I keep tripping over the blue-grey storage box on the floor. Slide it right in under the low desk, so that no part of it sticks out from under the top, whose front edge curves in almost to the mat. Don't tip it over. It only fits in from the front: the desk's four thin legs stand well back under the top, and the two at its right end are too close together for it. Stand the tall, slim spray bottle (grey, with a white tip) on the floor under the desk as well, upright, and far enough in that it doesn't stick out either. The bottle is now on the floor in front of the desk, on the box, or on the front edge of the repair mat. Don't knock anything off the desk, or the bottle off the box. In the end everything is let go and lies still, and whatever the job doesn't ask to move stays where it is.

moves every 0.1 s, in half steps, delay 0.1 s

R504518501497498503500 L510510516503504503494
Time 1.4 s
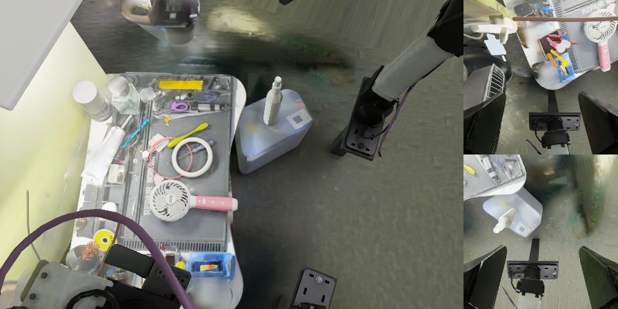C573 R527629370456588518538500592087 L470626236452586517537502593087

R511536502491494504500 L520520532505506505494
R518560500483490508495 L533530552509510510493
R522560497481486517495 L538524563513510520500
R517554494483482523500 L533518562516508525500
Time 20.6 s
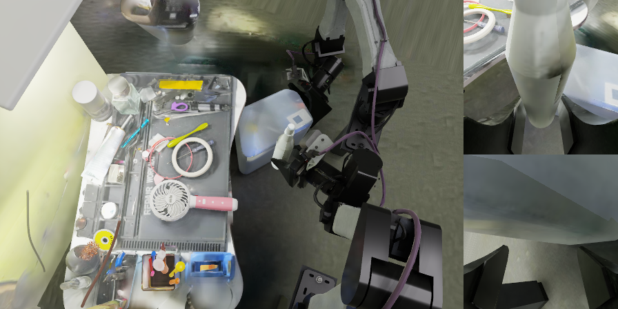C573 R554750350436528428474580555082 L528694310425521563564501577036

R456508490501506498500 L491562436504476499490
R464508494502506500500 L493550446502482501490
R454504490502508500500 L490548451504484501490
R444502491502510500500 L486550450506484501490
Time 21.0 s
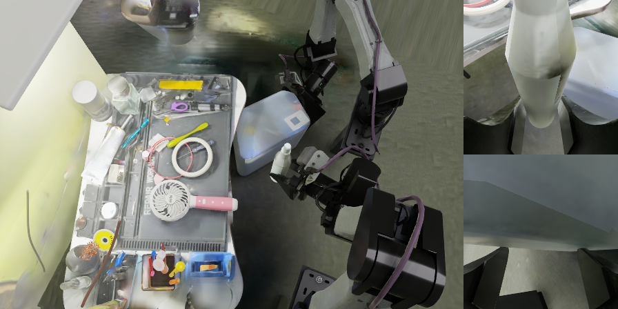C573 R549751347438528427474581553082 L527703303420521556557500582036

R431502486500510500500 L484564442504482501490
R439500496503510503500 L487546454504486501490
R438500507505514505500 L487544454505488503490
R435498513506516507500 L485548454507488502490
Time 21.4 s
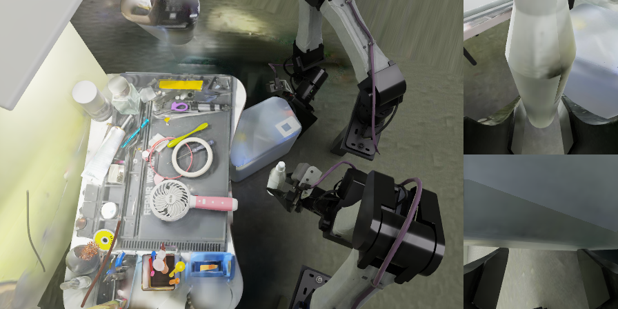C573 R544751340441528424476584549082 L526714297417522551552500585036

R429496513508514506500 L484560448503486503490
R425496514509512510500 L481564447505486503490
R422494517509512512500 L483560453507486504490
R427494524508514515500 L484550461507490504490
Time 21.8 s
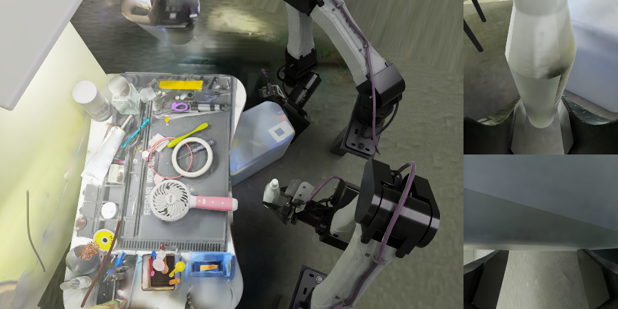C573 R538752336441529424480586548082 L523726289414523546547500588036

R428494525508514515500 L482548461505490505490
R426492524508512517500 L480550460506490507490
R431490529510512518500 L485534471506492507490
R427488530511512520500 L482536467502492508490
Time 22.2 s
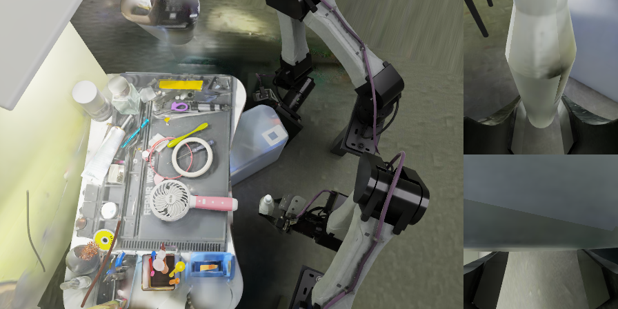C573 R535752334441529424483587546082 L521736284412523542543498590036

R425488530511512520500 L480534468502492508490
R423488529509510520500 L477544464498492511490
R418486528509508522500 L475544465496494511490
R415484531510508524500 L482534476498496511490
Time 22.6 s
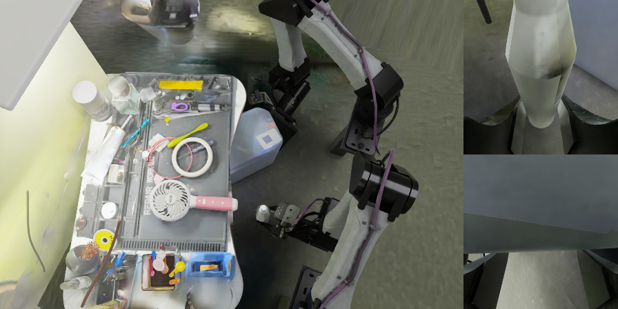C573 R531753332441530425487588546082 L520747280411523539540497592036

R415480531510508524500 L486526485498498509490
R414478529510508526500 L491518498504498507490
R412478529510506526500 L494512501504498507490
R411476525510506526500 L494502501502498508490
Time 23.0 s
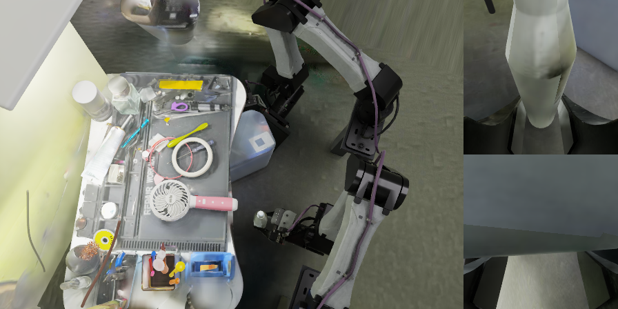C573 R525754330440530426489588545082 L519753279411523539539497592036

R411476523508504527500 L491492498500498508490
R412476519508504527500 L490486492498500511490
R415478516508504525500 L489486490496500511490
R421480513508504525500 L489486490496500511490
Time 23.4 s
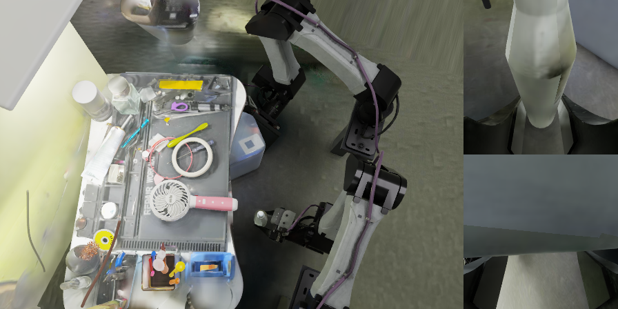C573 R518753329440529426489589545082 L519754280411523539539495592036

R426482508508504523500 L490484492496500511490
R432484506507504521500 L490484492496500511490
R428484509509504522500 L490484492496500511490
R448484523512504524500 L490484492496500511490
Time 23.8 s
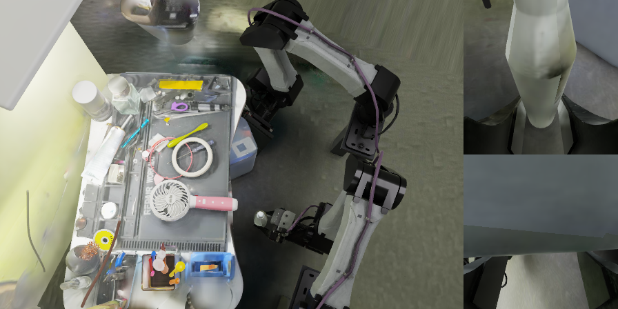C573 R514752326440528425490590541082 L519754280411523539539495592036

R464482531514504525500 L489484490495500512490
R476484537514504525500 L489484490495500512490
R482482535514504525500 L489484490495500512490
R484482537514504523500 L489484490495500512490
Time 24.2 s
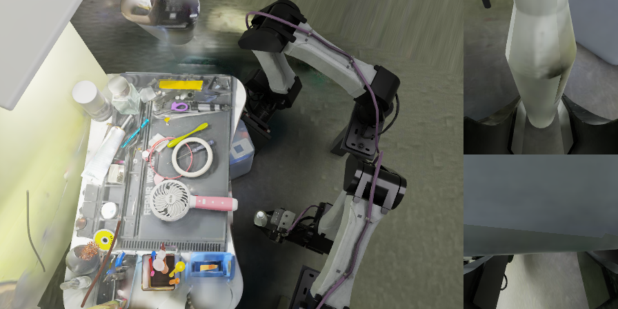C573 R513752326440527425489590542082 L519754280411523539539494592036

R488480534512502524500 L489484490495500512490
R489476529511500522500 L489486490494500510490
R489474529509500522500 L491488490494500508490
R488470528509500522500 L493492489493500506490
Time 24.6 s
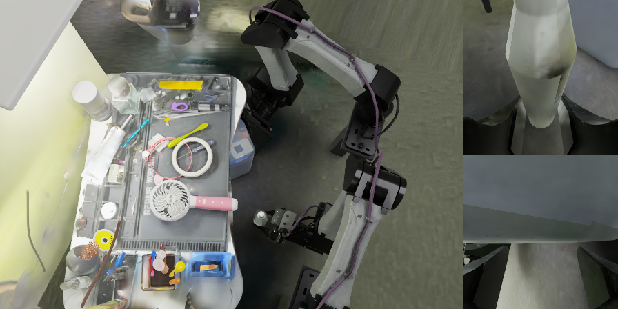C573 R515754328439528426489589544082 L519753280410520539539495592036

R482468529509500522500 L494494491495498503490
R475466526509500522500 L494494491495498503490
R472466527510500524500 L494494491
R469468526510500524500 L497494495
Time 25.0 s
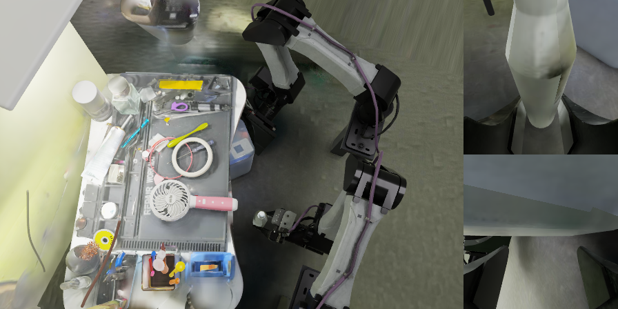C573 R517754329439529426489589544082 L518753279410520539539497592036

R469468526510500524500 L497494497
R467468526508500525500 L497496497
R467468526508502523500 L498496499
R467468526508502523500 L498496500
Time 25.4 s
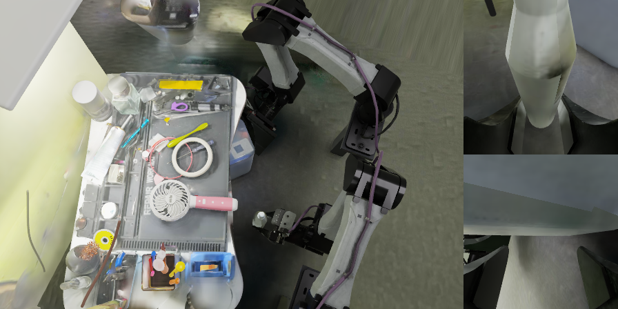C573 R517754328439529426489589544082 L518753279410520538539498592036

R467468526508502523500 L498496499
R467468526510502524500 L498494499
R467468526510502524500 L498494500
R467468526508502523500 L498496499
R466468529508502523500 L498496499
R466468529510502524500 L500496500
R500500500500500500500 L500500500
hold
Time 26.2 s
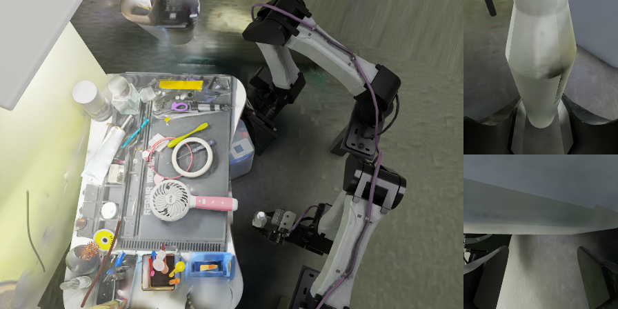C573 R518754328439529426490589543082 L518753278410520538539498592036

hold
R492498508504502507500
R488498511506502509500
R492498508504500507500
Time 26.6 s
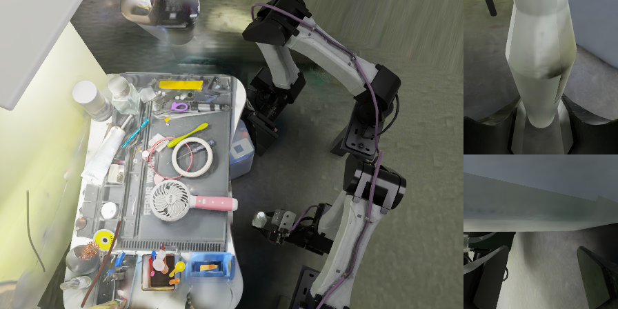C573 R519754327440529425493591542082 L518753278410520538538498592036

R497500503500500502500
R500500500
hold
R495500503
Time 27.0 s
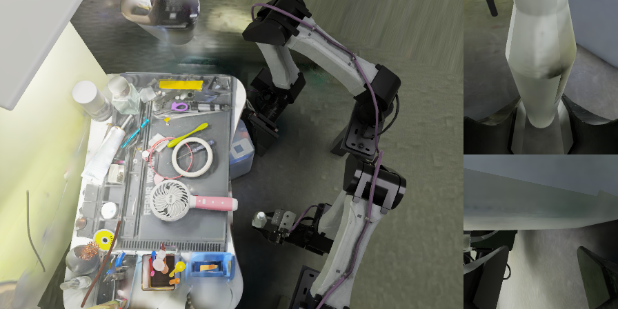C573 R520754327441530425495591540082 L518753278410520538538499592036

R493500506503500505500
R493498506503500505500
R491498506503500505500
R489498507504500507500
R488500509506500509500
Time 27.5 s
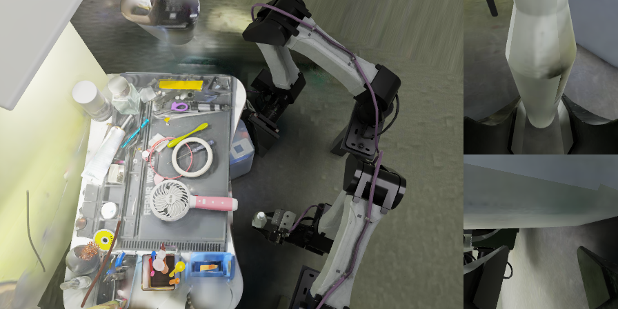C573 R520754326442530425496592539082 L518753278410520538538499592036

R488500509506500509500
R488498509506500509500
R488498509507500511500
R486498510507500511500
R486500510507500511500
R486500510507500511500
R486498510507500511500
R479494526510504516500 L485498497502492500490
R473488541515506521500 L467498491502484500490
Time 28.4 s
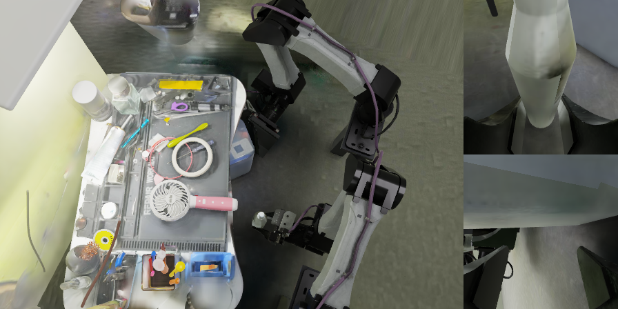C573 R521754326442530424497592539082 L518753278409520537538499593036

R465482568521514528500 L453498485502476500490
R461476594524522531500 L449498483502474500490
R458474592524520531500 L463498490502480500490
R462468600526522531500 L466498494502482500490
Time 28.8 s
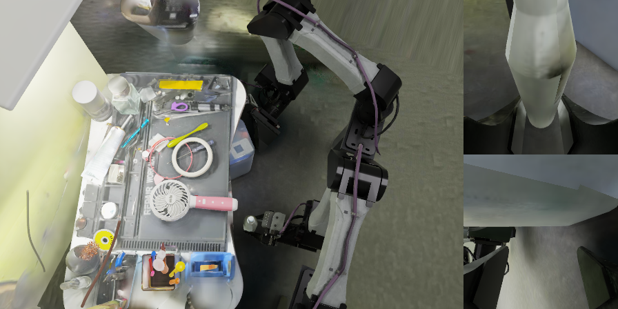C573 R520754332435530430496590542082 L510753275405520525526499597036

R465466603528522530500 L466498496502482500490
R471466602527522528500 L466498496502482500490
R479468608527526526500 L462496495504480499490
R485468609526526525500 L458496496504478499490
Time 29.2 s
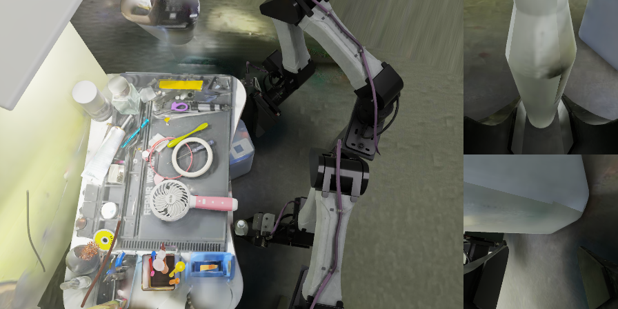C573 R518752346424529442496587550082 L503753272403520513514500599036

R487470592524522521500 L467496500504482499490
R490470595526522521500 L461496501504480499490
R495468598525522519500 L457496500504478499490
R500470605527526518500 L449496500506472499490
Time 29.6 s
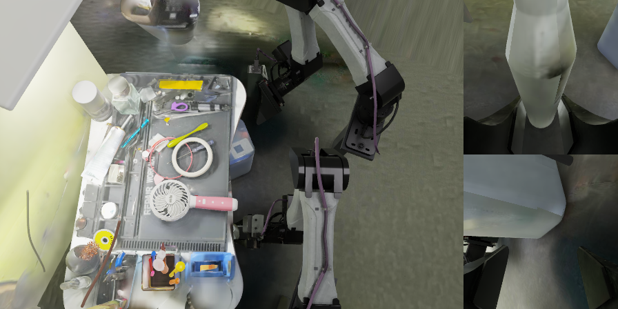C573 R519752354417529452500585552082 L498754269402520503503501600036

R505470606527526516500 L445496503508470500490
R505472591524522515500 L456496506506474501490
R505472581524518513500 L463496501502478500490
R499474564522512513500 L479494497500488498490
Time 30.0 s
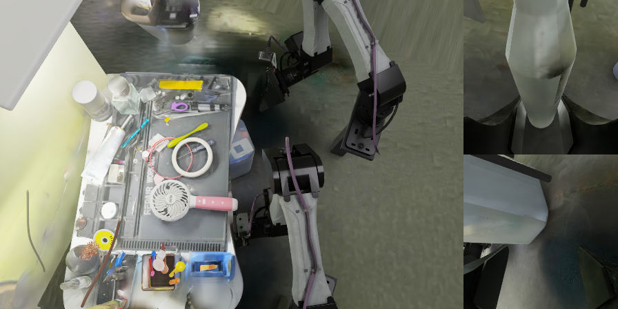C573 R522751366411529466506583555082 L488754269403520486485497599036

R497474558521510511500 L483494490498490499490
R497474554519510512500 L483496490498490499490
R496474550519508512500 L485498495500492498490
R493474547519506512500 L486500501
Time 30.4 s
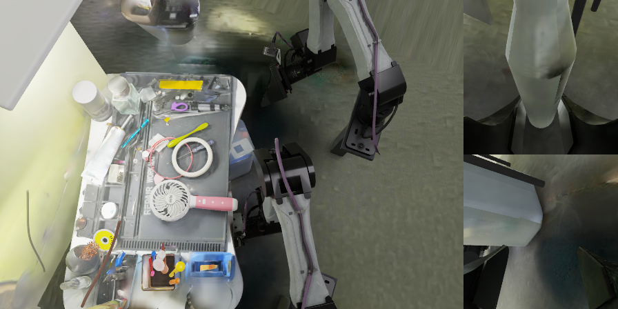C573 R524751369409529470508583555082 L486754266404520481480499598036

R489474542519502510500 L491502506
R488474538519502510500 L494504510
R489474540521502511500 L496508507504502499490
R489474540519502510500 L497514503
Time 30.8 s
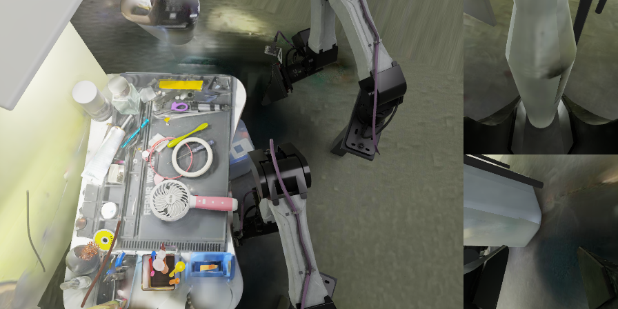C573 R524751369409529471509583555082 L485754266404520479479499598036

R487474540519502510500 L498516500
R487474540519502512500 L499522494
R489474540519502512500 L500528492
R487474540519502510500 L500528490
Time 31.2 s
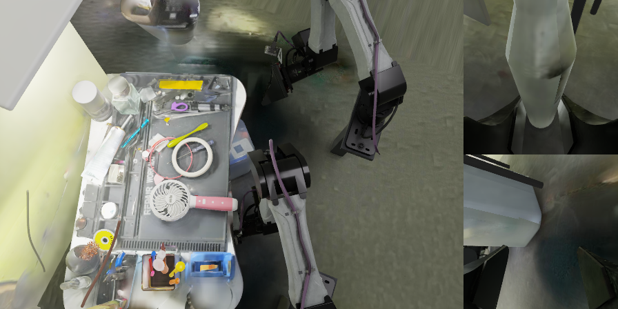C573 R524751369409529471509583555082 L484755267404520480480498598036

R487474540519502510500 L500524492
R487474540519502512500 L502518491
R489474540519502512500 L502516489
R487474540519502510500 L501514487
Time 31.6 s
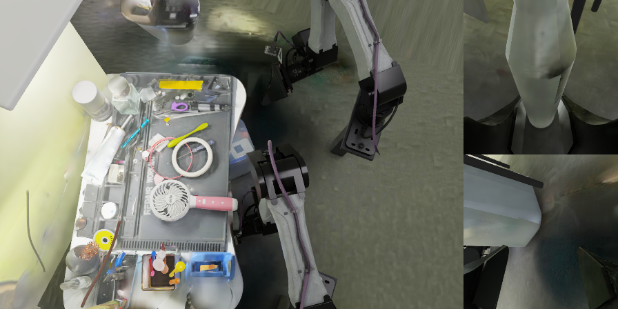C573 R524751369409529471509583555082 L484756268404520480480497598036

R487474540521502509500 L503514487
R487474540519502512500 L502514489
R487474540519502512500 L502514489
R487474540519502512500 L503514487
R487474540519502512500 L503514487
R487474540519502510500 L501514487
R490476535517502510500 L501514487
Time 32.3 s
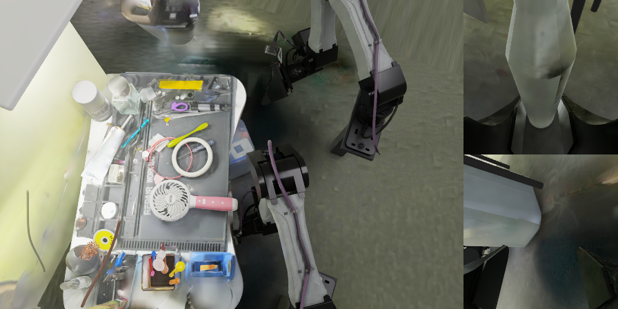C573 R524750371409529471508582556082 L484756268404520481480497598036

R492482527514500509500 L502514489
R494488518512500505500 L502514489
R495490514510500506500 L502514489
R495490514510500506500 L503514487
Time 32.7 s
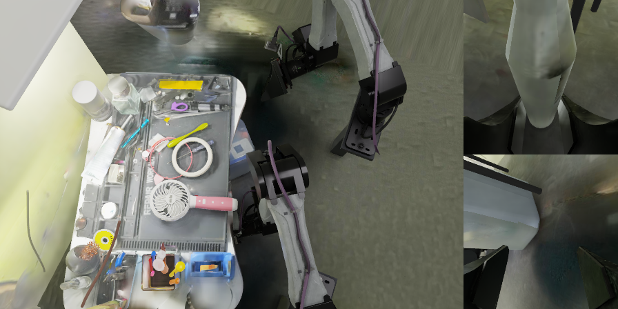C573 R523749372408529472508581558082 L484756268404520481480497598036

R495490514510500506500 L504514489
R495490514510500506500 L504514489
R495490514510500506500 L503514487
R495490514510500506500 L503514485
R495492514507500504500 L503514487
R498494509 L503514487
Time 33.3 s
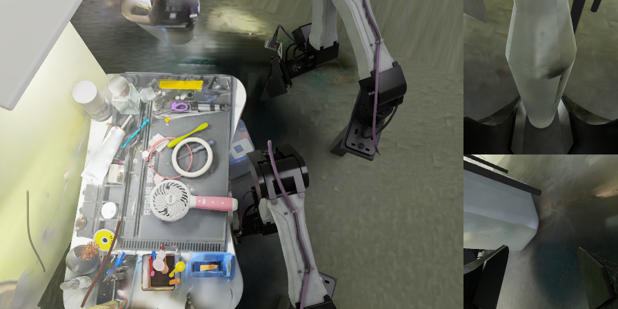C573 R523748373408528473507580560082 L484756268404520481480497598036

R499496504 L503514487
R499496502 L503514487
R499498502 L503514487
R499498502 L503514487
R499498502 L503514487
R499498502 L503514487
R499498502 L501514487
R499498502 L503514487
L502514489
L502514489
L502514491
L501512496
L502512493498500499540
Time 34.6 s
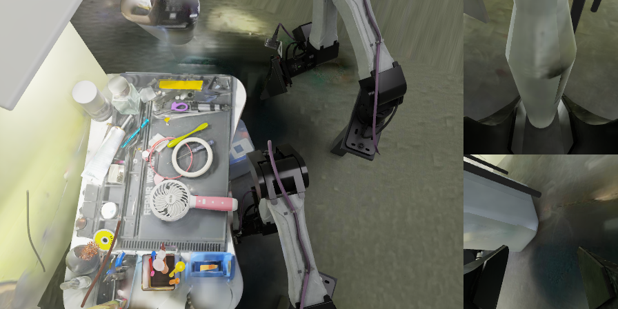C573 R523748374408528473506579561082 L484756268404520481480497598036

L502512491498500499540
L503512487495500497536
L505512486495500497509
L505512486495500497505
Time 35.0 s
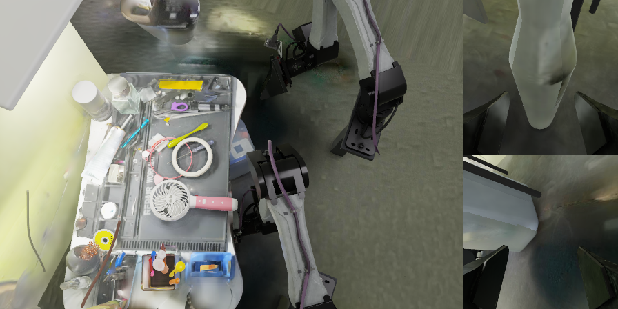C573 R523748374408528473506579561082 L484756269404519481480497598082

L505514486
L504514489
L504514489
L520510489497508497500
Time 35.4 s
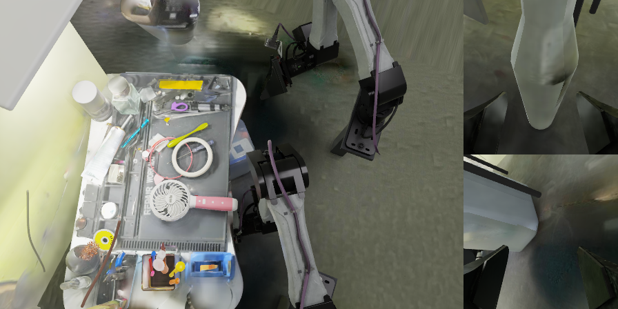C573 R523748374408528473506579561082 L484756269404519480479497598082

L533506492497514497500
L551500492497522497500
L563496489499528496500
L568498492498534499500
L567502498498536499500
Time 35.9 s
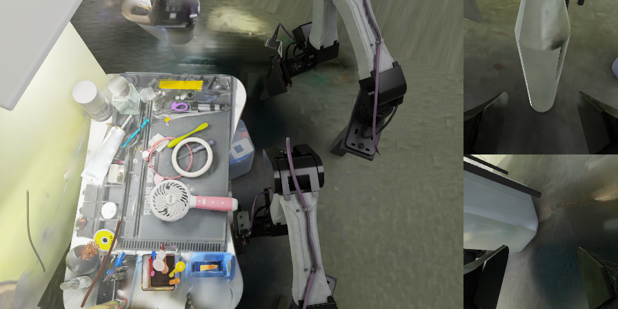C573 R523748374408528473506579561082 L493755269402519494494500600082

L570506518496538499486
L570512526490540500486
L566512534478538501476
L557512540467534502485
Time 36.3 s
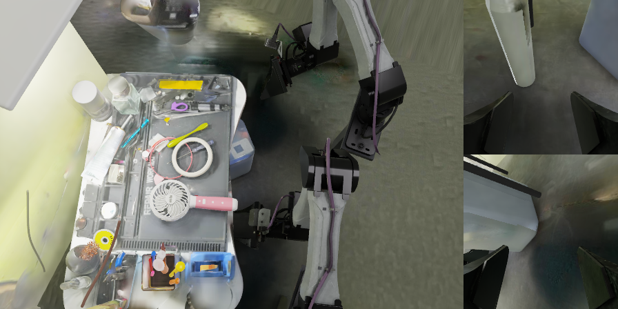C573 R523748374408528473506579561082 L505754277403518517517501599063

L538514530469524501491
L536510539466524502485
L540508554463524501485
L541508560469524499491
